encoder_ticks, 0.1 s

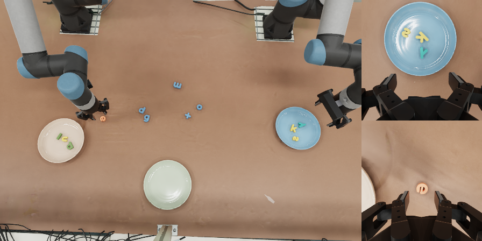R joints -172 -66 109 -132 -90 156, 538 -320 64, 0 0 -100, -52 85 0, 43. L joints -186 -78 109 -120 -90 62, 533 609 150, -1 1 -100, -92 -38 0, 85. Camera 873 43 1032, -31 0 -95, -3 100 1
88,1295,3283,544,1023,3823,43,-63,1158,3287,679,1026,2752,85

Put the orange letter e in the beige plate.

89,1295,3283,544,1023,3823,43,-63,1158,3285,680,1027,2752,85
